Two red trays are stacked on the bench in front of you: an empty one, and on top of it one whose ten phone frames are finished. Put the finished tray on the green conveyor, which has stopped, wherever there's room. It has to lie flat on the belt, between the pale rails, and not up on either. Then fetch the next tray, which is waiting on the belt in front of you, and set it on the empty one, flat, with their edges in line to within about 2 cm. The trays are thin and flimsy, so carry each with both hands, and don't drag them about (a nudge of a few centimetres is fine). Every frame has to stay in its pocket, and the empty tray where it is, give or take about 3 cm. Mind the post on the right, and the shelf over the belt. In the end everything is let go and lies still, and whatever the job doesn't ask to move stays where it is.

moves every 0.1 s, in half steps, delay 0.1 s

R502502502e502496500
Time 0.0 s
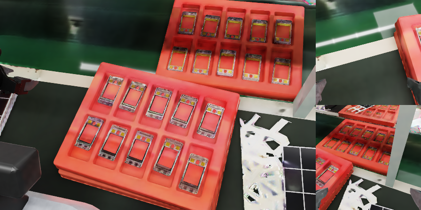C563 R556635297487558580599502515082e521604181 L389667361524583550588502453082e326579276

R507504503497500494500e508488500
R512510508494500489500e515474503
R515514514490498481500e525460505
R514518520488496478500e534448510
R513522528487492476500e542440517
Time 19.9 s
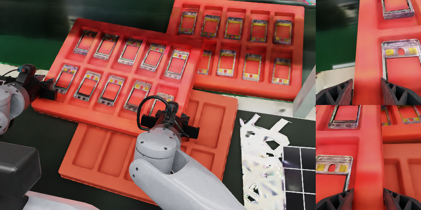C563 R484696345518568571596505471027e530651246 L391695378511567574594516471028e331612286

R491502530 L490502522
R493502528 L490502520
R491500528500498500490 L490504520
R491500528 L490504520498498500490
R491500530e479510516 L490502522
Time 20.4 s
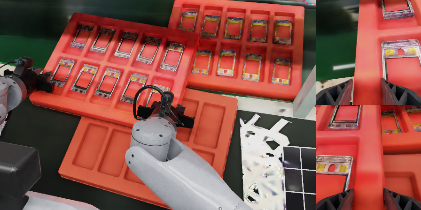C563 R482696353517568571596505472027e526653251 L388695384511567574595515472028e332614287

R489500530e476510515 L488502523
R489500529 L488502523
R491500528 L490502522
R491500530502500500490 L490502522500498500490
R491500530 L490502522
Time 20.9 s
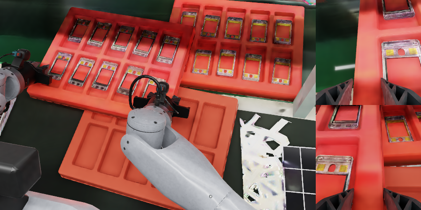C563 R479696359516568572596505473027e522655255 L385695390510567574595515473028e333616289

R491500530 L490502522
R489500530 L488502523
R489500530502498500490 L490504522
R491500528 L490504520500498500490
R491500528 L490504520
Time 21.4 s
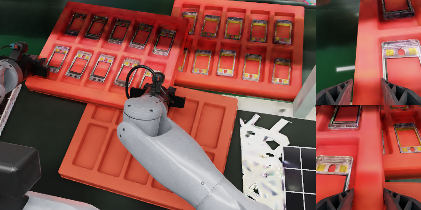C563 R477696366516567573596506474027e519655261 L382695396509566574595515474028e335618290

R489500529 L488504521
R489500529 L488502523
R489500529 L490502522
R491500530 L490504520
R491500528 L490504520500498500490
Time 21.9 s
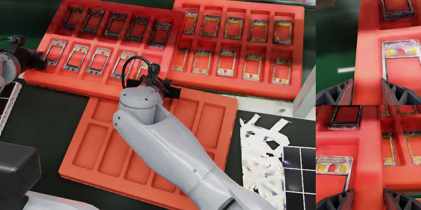C563 R474696373515567573597506474027e515655266 L379695402509566575595516475028e336620292

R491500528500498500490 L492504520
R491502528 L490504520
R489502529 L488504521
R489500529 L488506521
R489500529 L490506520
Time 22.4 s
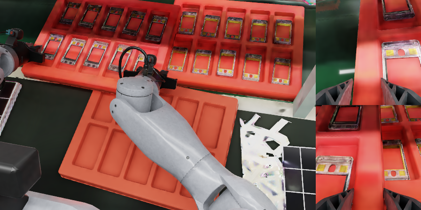C563 R471696381515567573597506476027e512654272 L376695409508565575596516476028e339622295

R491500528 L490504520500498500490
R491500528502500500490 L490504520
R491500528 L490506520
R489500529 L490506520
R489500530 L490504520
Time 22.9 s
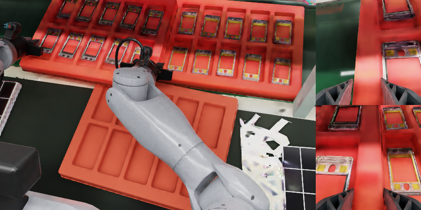C563 R469696387514566573597506476027e508653277 L374695414508565576596516477028e341624298

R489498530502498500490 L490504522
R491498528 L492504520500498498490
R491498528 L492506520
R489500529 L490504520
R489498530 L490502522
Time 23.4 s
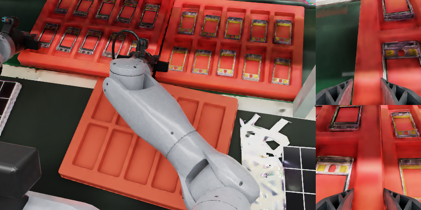C563 R466696394513566574597506477027e504650283 L370695421507565576596515478028e344625302

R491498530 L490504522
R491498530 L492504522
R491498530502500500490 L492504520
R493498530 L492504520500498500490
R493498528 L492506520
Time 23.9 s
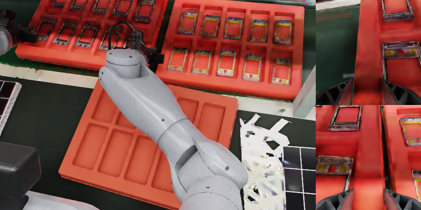C563 R463697401513566574597506478027e499647289 L368695427507564576596515479028e348626306

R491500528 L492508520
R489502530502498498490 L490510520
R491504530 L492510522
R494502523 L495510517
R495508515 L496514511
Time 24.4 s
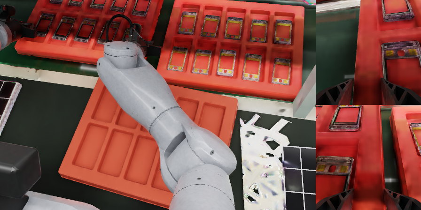C563 R461698407512566574598506479027e495644293 L365696432506564576597515479028e352627310

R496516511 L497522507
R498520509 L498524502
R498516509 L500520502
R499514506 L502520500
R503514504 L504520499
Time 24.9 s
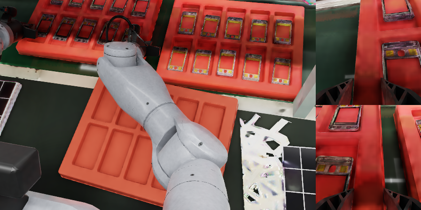C563 R460702410512566575598505479027e491642295 L364700434506564576597516479028e356628313

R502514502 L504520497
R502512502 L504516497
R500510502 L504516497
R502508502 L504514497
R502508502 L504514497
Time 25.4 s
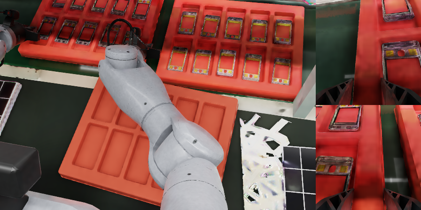C563 R460705409512566574598505479027e490642296 L364703434506564576597515479028e358629314

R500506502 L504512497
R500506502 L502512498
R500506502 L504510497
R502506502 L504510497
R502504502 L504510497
